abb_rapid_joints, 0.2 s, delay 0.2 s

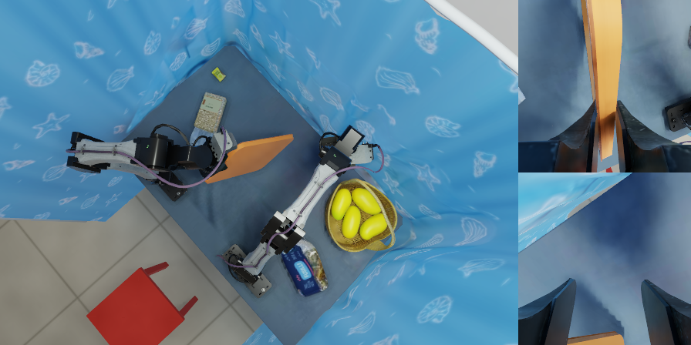R joints 10 124 117 -60 1 47, 479 -119 141, 38 5 -92, -54 -80 -27, 60. L joints -48 58 75 -63 -13 -30, 182 62 287, 62 -35 -70, -28 -93 22, 14. Camera 137 -149 1356, 10 11 -99, 74 -67 0
T_ROB_R: MoveAbsJ [10.2,124.4,117.1,-60.0,0.9,46.8], vmax, fine, tool0;
T_ROB_R: g_MoveTo 59.7;
T_ROB_L: MoveAbsJ [-47.5,58.3,75.3,-62.6,-12.7,-30.4], vmax, fine, tool0;
T_ROB_L: g_MoveTo 13.8;

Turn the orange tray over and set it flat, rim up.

T_ROB_R: MoveAbsJ [10.0,121.9,118.8,-57.1,-0.9,46.1], vmax, fine, tool0;
T_ROB_R: g_MoveTo 60.5;
T_ROB_L: MoveAbsJ [-59.9,61.0,76.6,-62.1,-25.4,21.5], vmax, fine, tool0;
T_ROB_L: g_MoveTo 0.0;
